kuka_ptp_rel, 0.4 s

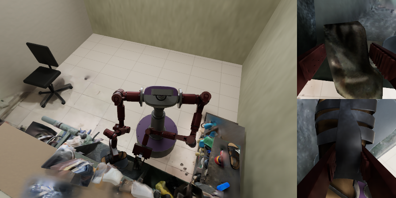R joints 151 -91 -78 -113 -21 130 39, 517 -402 98, 18 -18 -97, -90 -43 -9, 26. L joints -14 107 20 -87 -26 79 -109, 554 -168 73, 71 -24 -66, -24 -97 10, 66. Base. Camera 963 -56 1516, -62 -4 -79, -6 100 0

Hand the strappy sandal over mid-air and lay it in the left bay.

R: PTP_REL {A1 -0.32, A2 -2.81, A3 2.07, A4 -0.43, A5 -3.60, A6 -1.58, A7 -3.34}
R: GRIP(0.0)
L: PTP_REL {A1 2.25, A2 2.07, A3 3.05, A4 10.43, A5 -0.13, A6 -8.11, A7 1.84}
L: GRIP(37.9)
SET_base({forward 0.0, left 0.0, turn_left -0.06})
